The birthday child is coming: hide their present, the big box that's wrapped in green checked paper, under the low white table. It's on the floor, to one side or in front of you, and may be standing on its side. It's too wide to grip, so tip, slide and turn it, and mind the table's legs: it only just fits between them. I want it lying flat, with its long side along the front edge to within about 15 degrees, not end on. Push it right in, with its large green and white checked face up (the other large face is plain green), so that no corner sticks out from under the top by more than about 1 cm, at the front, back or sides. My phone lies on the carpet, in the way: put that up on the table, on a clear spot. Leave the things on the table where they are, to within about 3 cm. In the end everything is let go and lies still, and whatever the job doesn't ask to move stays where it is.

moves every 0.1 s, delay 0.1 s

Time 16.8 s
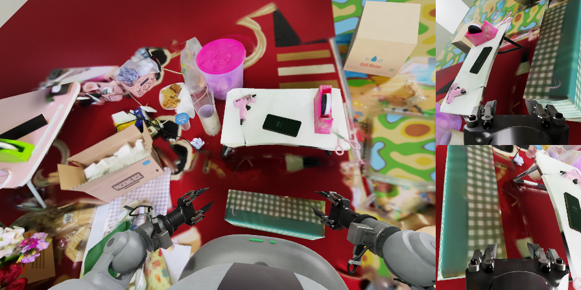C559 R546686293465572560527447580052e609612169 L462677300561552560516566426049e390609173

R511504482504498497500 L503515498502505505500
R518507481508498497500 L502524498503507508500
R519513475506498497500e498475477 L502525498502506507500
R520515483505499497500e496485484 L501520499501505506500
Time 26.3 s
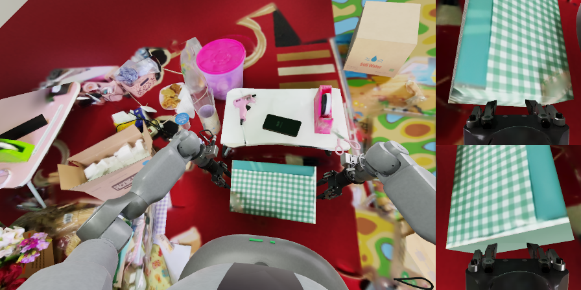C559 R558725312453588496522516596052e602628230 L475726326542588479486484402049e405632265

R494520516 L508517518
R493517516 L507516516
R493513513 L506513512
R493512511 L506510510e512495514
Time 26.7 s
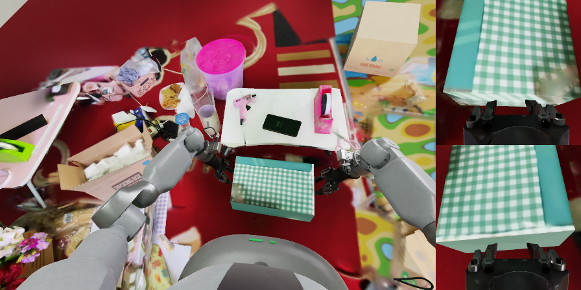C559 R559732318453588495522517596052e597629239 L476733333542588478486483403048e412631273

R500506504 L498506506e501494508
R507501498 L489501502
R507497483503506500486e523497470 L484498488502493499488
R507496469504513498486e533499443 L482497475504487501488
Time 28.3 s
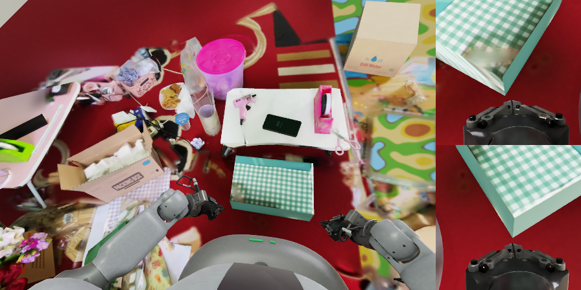C559 R557731284468590530567500574000e606624184 L466731301542589516537500407000e385629222

R461496506500507501500e472522493 L532498492499492500500
R474498501500504501500 L516499497500496501500
R480497505501504501500 L512499499500496501500
R483499504500504500500 L512500500500495501500
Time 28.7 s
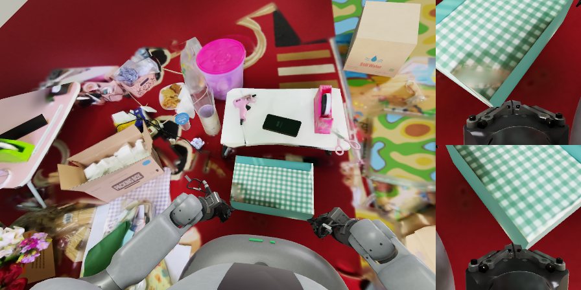C559 R547730286471590533574499568000e598631182 L476730299540589520544500410000e393635217

R480498504502502502500 L515500498500496500500
R489500501 L504501499499497501500e538516470
R496500500 L498500501499497500500
Re504498502 L492500504
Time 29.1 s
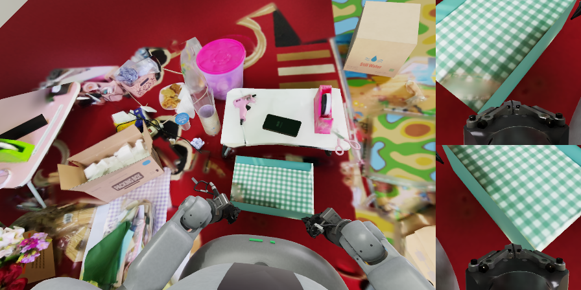C559 R541730287470589535575499566000e594633182 L482730298540589521547499412000e405640209

Re504498502 L495501501
L495501501
L495501502
L496501501
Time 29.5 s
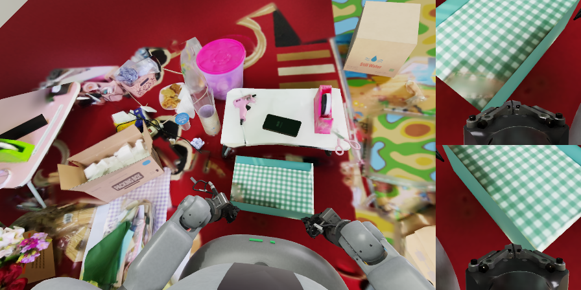C559 R541730287470589535575499566000e595633182 L481730299539589521548500412000e405640209

L497501501
L498501500
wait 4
R499500508502503503500 L501501508503498496500
R497500516505506505500 L503502516506495491500
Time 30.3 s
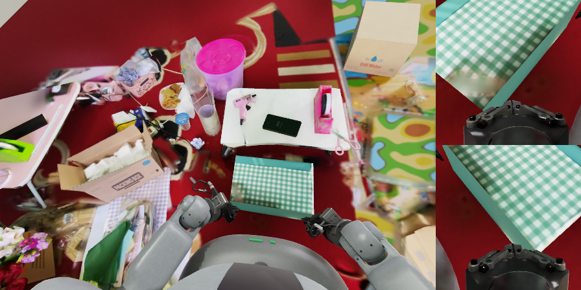C559 R541730288470588536576499565000e595633182 L481730300540589523549501413000e406641208

R499504525506509504500 L506504524505492492500
R500506530506510504500 L509505530504490494500
R501503529505509503500 L511502530504491495500e525510502
R502504530505509502500 L509502530504491496500
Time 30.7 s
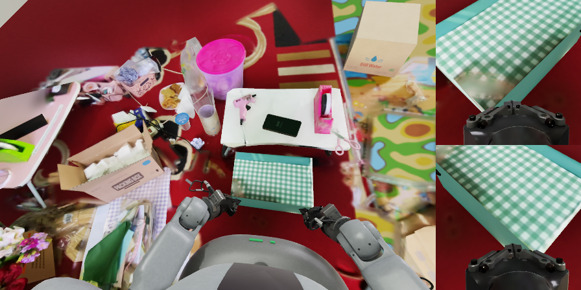C559 R541731298470583547583498556000e588637182 L483732309545583534558501419000e413643206

R500504534505510502500 L510502533505491496500
R500505535505510503500 L512502534505491496500
R500504535506510503500 L512503534505490496500
R502506535505511503500 L512503535505490495500e514506516
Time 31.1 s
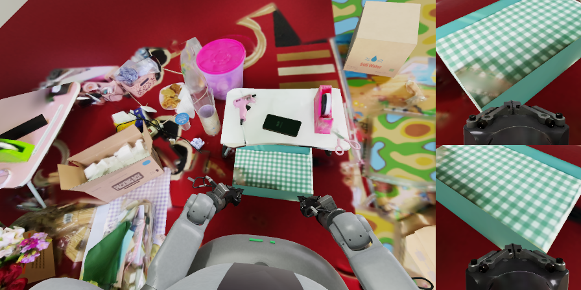C559 R542732312475578557589496545000e580642186 L487733323544578545569503428000e423646208

R500505534505511503500 L511502533504491496500e508505519
R500505535505510503500 L510503533504491497500
R499506534505510503500 L514503533505490495500
R501505534505511502500 L513503532504491495500e512504521
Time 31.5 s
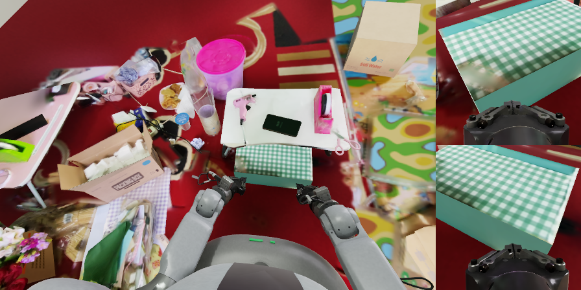C559 R543733326482573566595496531000e571647193 L491734336541572557579504439000e429649215

R499506533505511503500 L511503533504491496500e506503525
R498506534505510503500e487505526 L511503535505491497500
R500507532505510503500e492503527 L513504531504491496500
R500507532505509502500 L513504531504491496500e514501526
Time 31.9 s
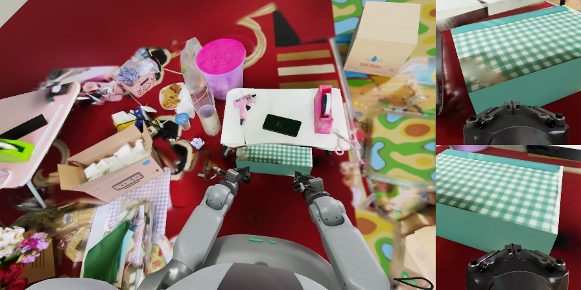C559 R545734341491566575599497515000e563650202 L495735350536565567587502451000e436650223

R498509532505510502500 L511504534505490496500e511500530
R497507530504509503500 L511503530504492497500
R497507526504508502500e492499529 L510505525504493497500
R501506526505509501500e496497530 L509504526505492497500e513497528
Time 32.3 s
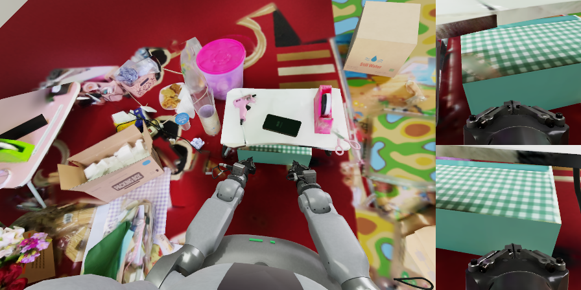C559 R546736355500559580600499501000e557651213 L499737363529559575593501463000e442650233

R498507518503504499500 L506504521503495499500e502496527
R497507512 L506503514
R497502496 L500497499
R496496484e515500485 L498492486
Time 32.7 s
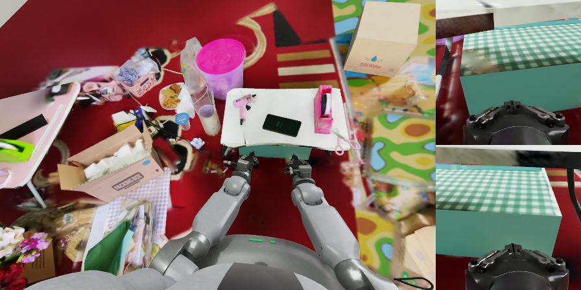C559 R546737362505556583600499495000e556650221 L501738370526556579595500469000e444649241

R496491472499499501537e522501472 L496488475500500499537e471502479
R497486468500498499537 L494484471500500499537e464501478
R498485472501500499529 L496481475501502500529
R497479468500500500540 L497475470501501499540
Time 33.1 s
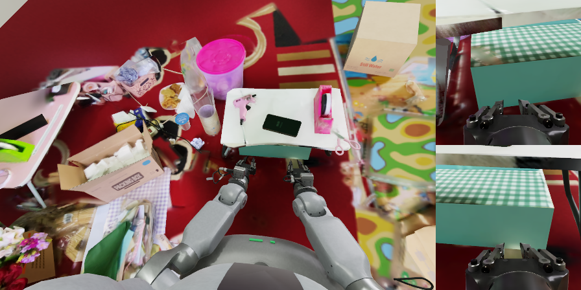C559 R545733351505556582600499495031e562650210 L497734360525556579595500469029e434650232

R499472462500499500540e525493459 L491469465501500499540
R503462465501499500540e529490461 L489461468501501499540e461492471
R505456471501499500523 L489452477501501499524e460490479
R507450478501500500521 L491445484502501499522
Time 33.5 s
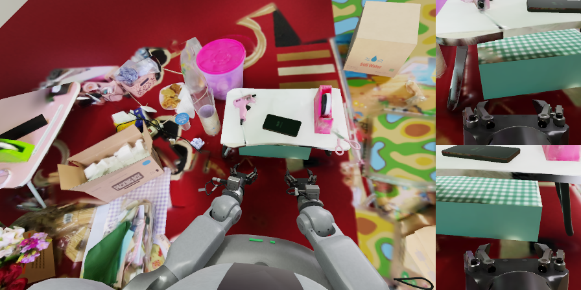C559 R545722337504557582600499495079e570648195 L491723347525557578595501469078e422648220

R509448481501500500513 L493444484502500498514
R506466491501500500508 L495465492501500499508
R503487498 L501485499
L502497501
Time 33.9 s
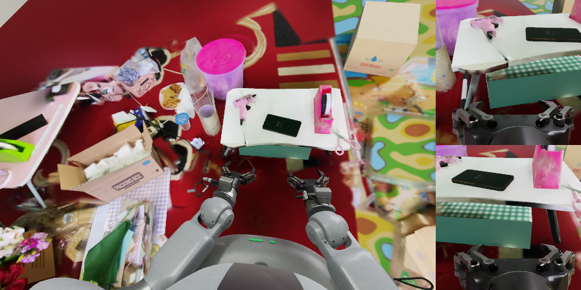C559 R547706331504556582600499495096e575644186 L489707341526556579595500469095e413645213

hold
hold
hold
hold
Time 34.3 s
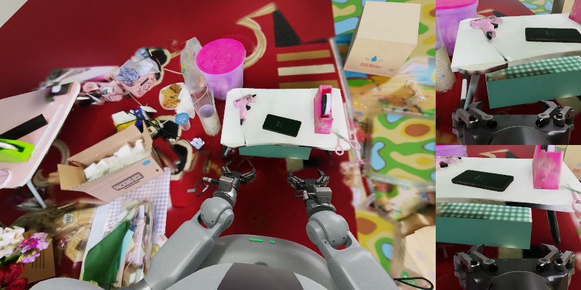C559 R547706331504556582600499495096e575644186 L489707341526556579595500469095e413645213

hold
hold
hold
hold
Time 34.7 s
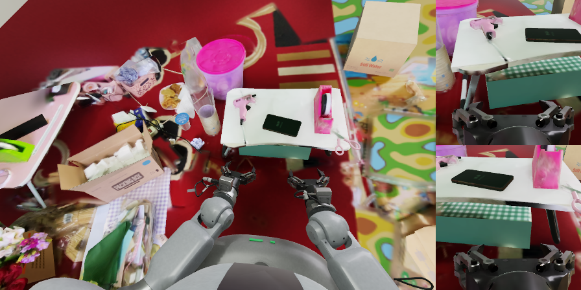C559 R547706331504557582600499495096e575644185 L489707341526556579595500469095e413645213

hold
hold
hold
hold
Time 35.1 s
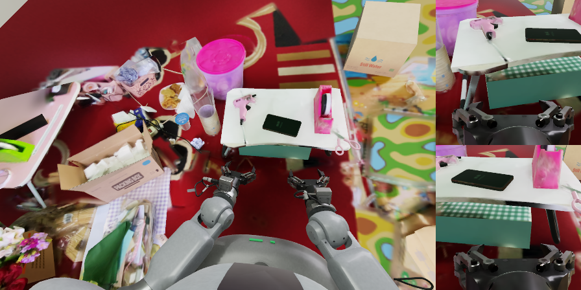C559 R547706331504557582600499495096e575644185 L489707342526556579595500469095e413645213

done
